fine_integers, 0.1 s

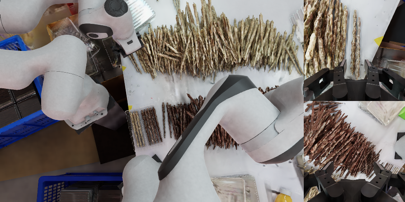R 331 -223 309, -1 -3 -100, -100 0 1, 85. L 257 288 40, 1 -1 -100, -99 17 -1, 39. Camera 73 -97 994, 12 14 -98, 77 -64 0
33107,-22262,30873,21959,-22036,183,8495,25650,28817,4009,-20214,23982,-197,3899

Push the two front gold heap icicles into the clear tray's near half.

33106,-22262,30870,21960,-22034,183,8496,25662,29250,3194,-19929,24316,-8,3872
